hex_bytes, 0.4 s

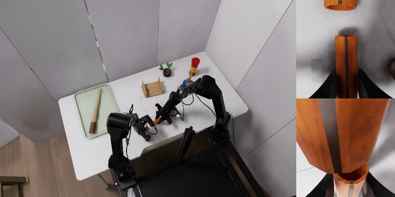R 62 1276 626, -43 87 -26, 53 1 -85, 27. L -47 1276 555, 20 97 12, 53 0 -85, 21. Camera 1292, 0 85 53, 100 1 0

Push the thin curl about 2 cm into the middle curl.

800800800800800800D0684F83D7447866DA818EA1
